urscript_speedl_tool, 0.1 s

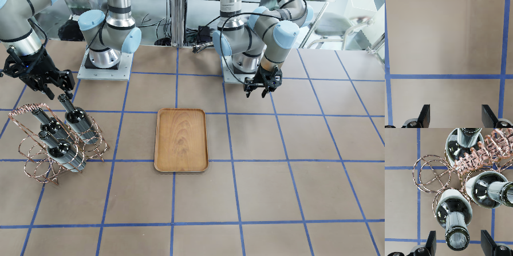R -392 566 433, 6 99 -9, -100 5 -5, 56. L 318 705 584, 0 100 0, -100 0 -3, 64. Camera 825, 5 86 50, 100 -6 0

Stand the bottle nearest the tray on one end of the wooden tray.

speedl(in_tool([-0.006, -0.001, 0.029, 0.00, 0.00, 0.00]), a=5) # right
rq_move(91) # right
speedl(in_tool([0.000, 0.000, 0.000, 0.00, 0.00, 0.00]), a=5) # left
rq_move(68) # left
